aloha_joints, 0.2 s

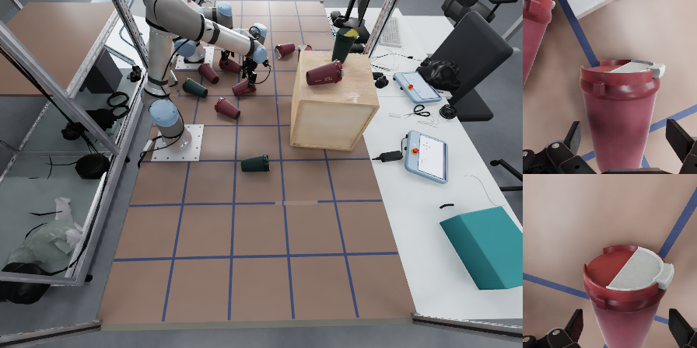R joints 123 -64 99 -107 -88 11, 365 32 70, -28 -12 -95, 38 -92 0, 89. L joints -88 -70 -150 -51 91 207, 254 247 71, -3 2 -100, 43 90 0, 88. Camera 422 -1121 993, 2 48 -87, 100 -2 1
[-1.543, -1.230, -2.612, -0.895, 1.590, 3.612, 1.00, 2.141, -1.125, 1.723, -1.872, -1.535, 0.185, 1.00]

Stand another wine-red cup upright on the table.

[-1.545, -1.331, -2.666, -0.742, 1.590, 3.611, 1.00, 2.142, -1.099, 1.779, -1.953, -1.534, 0.187, 1.00]
